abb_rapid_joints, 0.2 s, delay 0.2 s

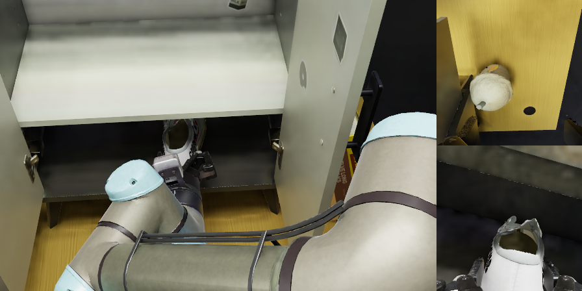R joints -30 -114 -99 -181 -34 15, 594 -42 188, 95 -1 -30, 6 -97 22, 63. L joints 72 -126 113 -104 -83 -14, 375 412 408, 46 -1 -89, 3 100 1, 88. Camera -121 -54 1001, 67 -6 -74, -10 -100 0
T_ROB_R: MoveAbsJ [-29.7,-113.5,-99.1,-180.6,-34.3,15.4], vmax, fine, tool0;
T_ROB_R: g_MoveTo 63.0;
T_ROB_L: MoveAbsJ [71.7,-126.2,113.1,-104.1,-82.8,-14.1], vmax, fine, tool0;
T_ROB_L: g_MoveTo 87.6;

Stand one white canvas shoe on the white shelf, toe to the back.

T_ROB_R: MoveAbsJ [-30.0,-114.3,-99.3,-179.2,-34.4,15.1], vmax, fine, tool0;
T_ROB_R: g_MoveTo 23.7;
